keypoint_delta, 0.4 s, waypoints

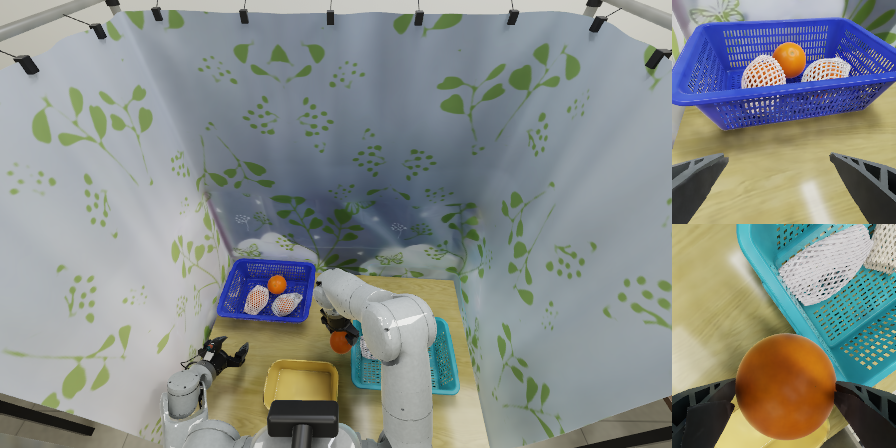R 2 993 398, 10 98 -15, 74 -17 -64, 72. L -368 1051 409, 23 58 78, 96 -1 -28, 79. Camera 1170, -1 74 68, 100 1 0

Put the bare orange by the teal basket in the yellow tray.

R386516424506490479446513531
